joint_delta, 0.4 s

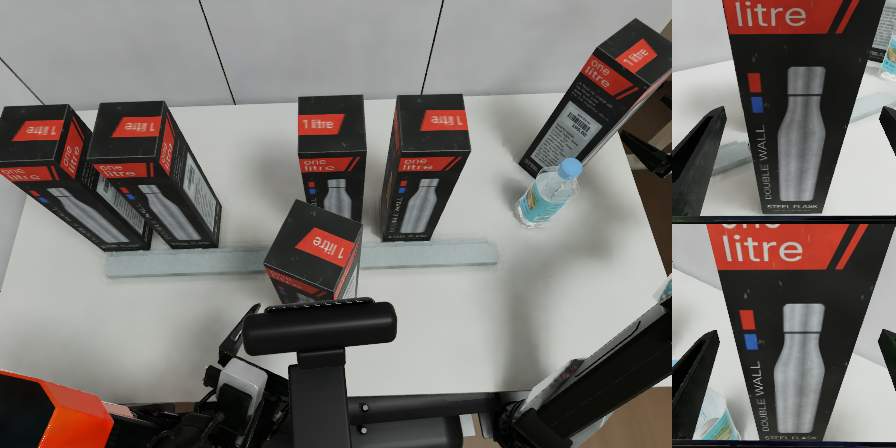R joints -44 112 -65 -54 82 5, 405 -495 224, 80 60 -5, 60 -80 0, 94. L joints -104 92 -28 -74 77 10, 112 34 226, 91 -42 -5, -42 -91 0, 94. Camera -2 -32 790, 41 1 -91, -2 -100 -2

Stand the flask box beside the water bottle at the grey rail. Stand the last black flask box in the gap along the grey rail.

R508501492512495492501 L522500487525479484501
